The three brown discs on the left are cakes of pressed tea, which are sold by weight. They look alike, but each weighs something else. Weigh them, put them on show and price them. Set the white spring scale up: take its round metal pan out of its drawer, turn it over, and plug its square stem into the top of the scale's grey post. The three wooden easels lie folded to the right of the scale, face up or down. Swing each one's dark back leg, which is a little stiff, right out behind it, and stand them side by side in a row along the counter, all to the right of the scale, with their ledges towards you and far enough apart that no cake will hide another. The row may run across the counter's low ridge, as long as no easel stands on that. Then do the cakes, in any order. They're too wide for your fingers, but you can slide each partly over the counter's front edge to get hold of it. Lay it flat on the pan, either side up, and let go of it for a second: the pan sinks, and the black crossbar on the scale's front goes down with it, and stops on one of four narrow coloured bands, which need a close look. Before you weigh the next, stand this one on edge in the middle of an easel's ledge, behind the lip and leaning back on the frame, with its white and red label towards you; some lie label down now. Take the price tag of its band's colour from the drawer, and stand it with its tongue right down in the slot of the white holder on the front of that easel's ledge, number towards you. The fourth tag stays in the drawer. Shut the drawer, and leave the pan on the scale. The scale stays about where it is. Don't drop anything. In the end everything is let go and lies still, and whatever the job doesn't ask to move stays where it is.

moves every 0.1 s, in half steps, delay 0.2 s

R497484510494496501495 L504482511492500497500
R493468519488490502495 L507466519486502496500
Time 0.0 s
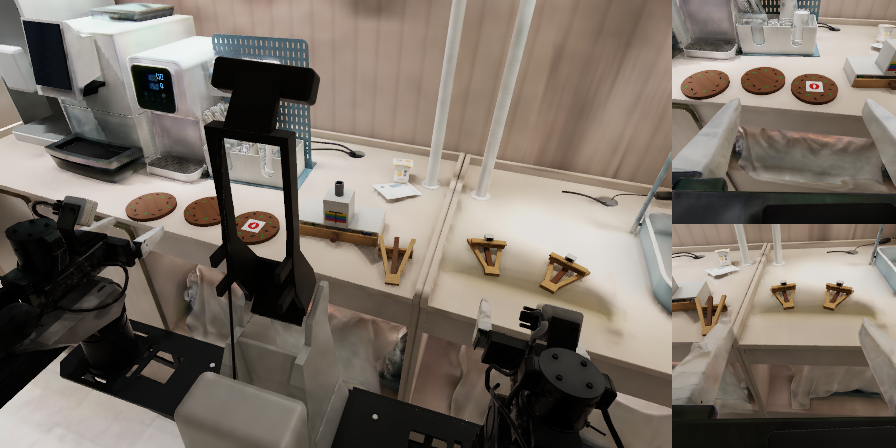C537 R570613350529510595595506470098 L411612401527512596596500473098

R491444551477482503486 L523442548477504495489
R485430575473476504489 L542430571470506496489
R481440600469476504484 L559444592468504499487
R478454612469476502490 L570460599470502500493
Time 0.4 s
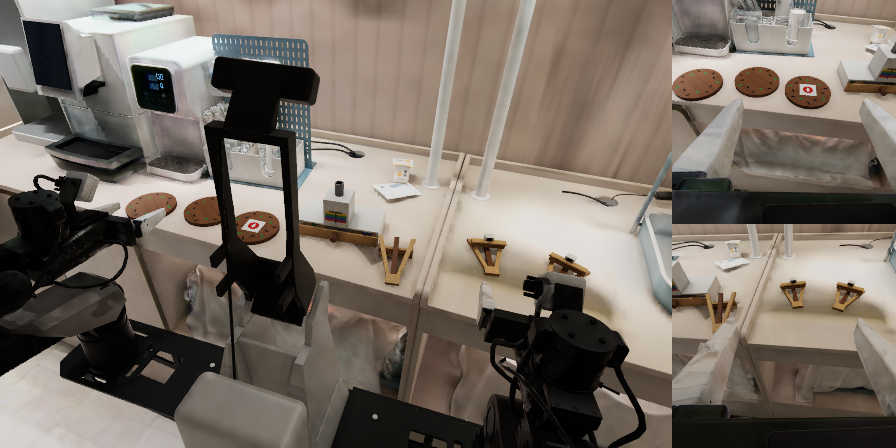C537 R569606356521520596597506478087 L414604407529520594596494472092

R468478625470476500485 L603484596471510502490
R465490628472478498490 L607502600473502504493
R452514633472476498486 L624522593477504507490
R446528634474478496491 L627540587478504509493
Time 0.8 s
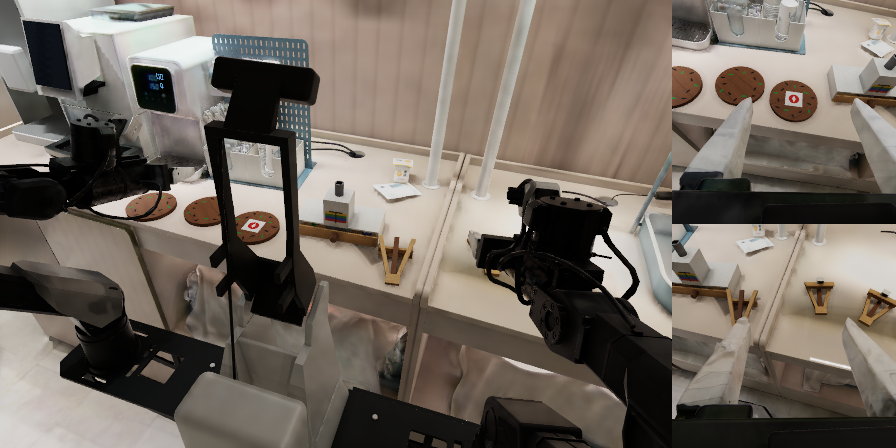C537 R564598377506538592600504492068 L427596425529537588596488473078

R437550628474478496487 L631560574480504509491
R432560621477480495491 L630570563482502510494
R432572609479482495489 L631586545486502510492
R429576599480482495493 L628594535488502510494
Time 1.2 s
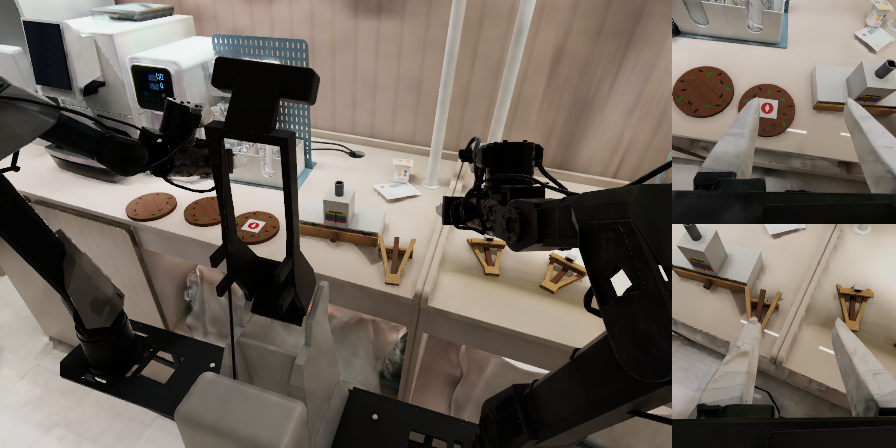C537 R554604402494553584600502505052 L450603441528549583596488474067

R446564569484486496494 L624608520488504510492
R459548547490490497500 L619612513490504511495
R479522521496494497500 L611620500492504511493
R490506511 L605626489494502511495
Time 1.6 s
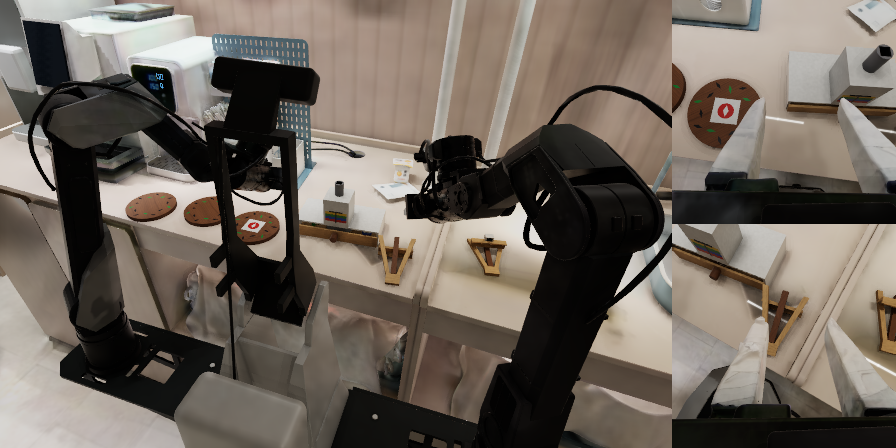C537 R543617418488564576599501515042 L474619448526556579596492474058

R498502502 L592630479494502511493
L583630472497504510495
L558602474499502508495
L542578478499502506500
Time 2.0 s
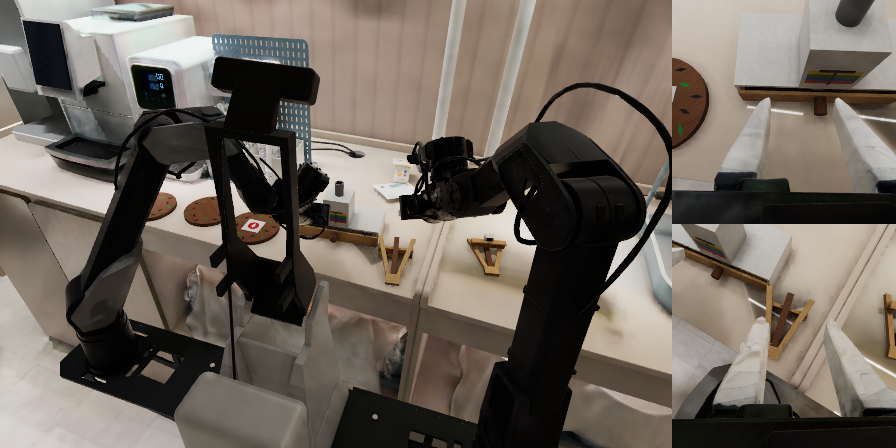C537 R541619420487564576599501516041 L492642447523560576596497473050

L522538489
L509514495
L500504498
hold
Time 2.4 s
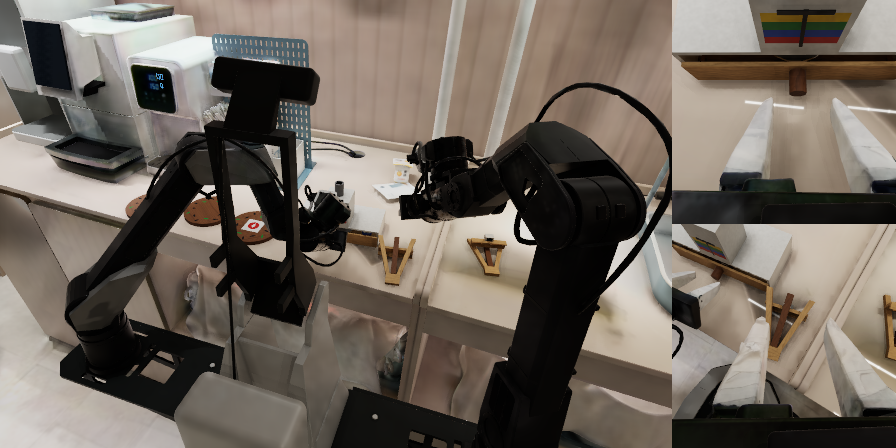C537 R541619420487564576599500516041 L499654443522562576596500472047

hold
hold
hold
hold
hold
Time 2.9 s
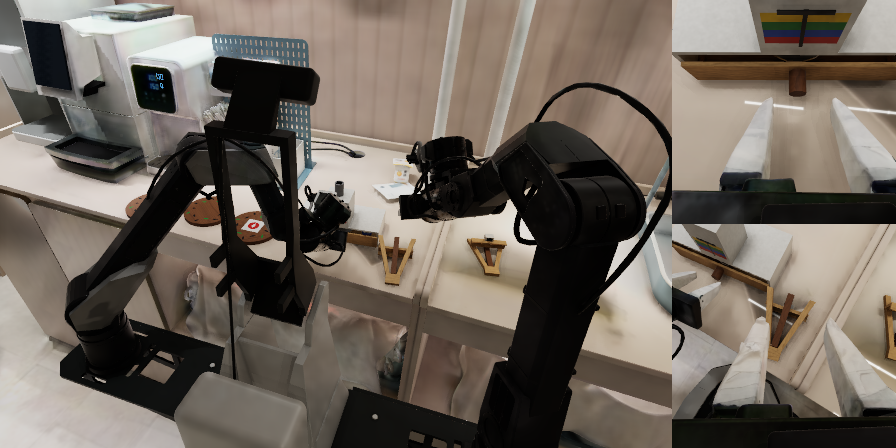C537 R541619420487564576599500517041 L499654443522561576596500472047

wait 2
L504516517
L509530534
L508542544
L505542549
L502524531498498502461
L500510514498498502461
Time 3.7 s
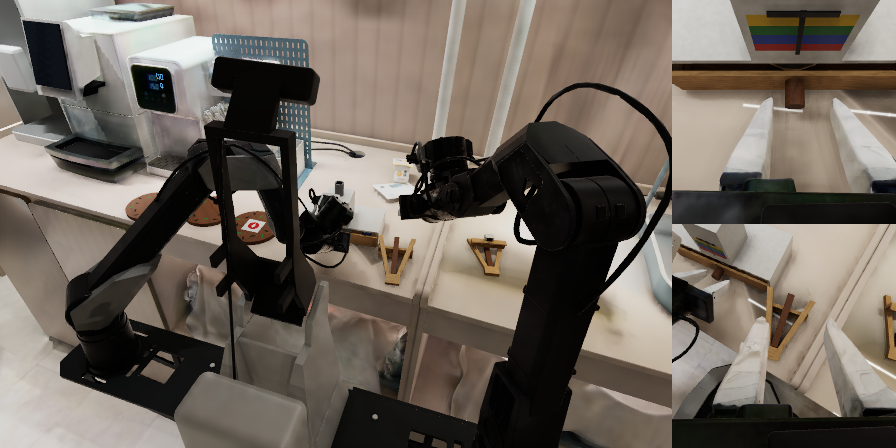C537 R541619420487564576599500517041 L501659448522561576596500472047

L499502504500500502475
L500502502500500500493
L500500502500500500493
L500500502500500500493
